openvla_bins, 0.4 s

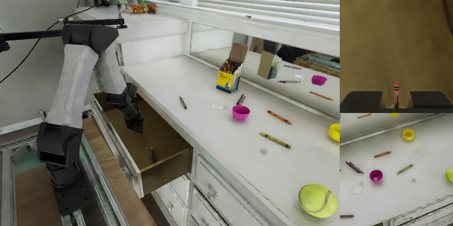R -132 88 896, 20 47 86, 92 -39 0, 5. Camera 400, 0 -83 -56

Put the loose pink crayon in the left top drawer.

128 134 133 130 128 127 76
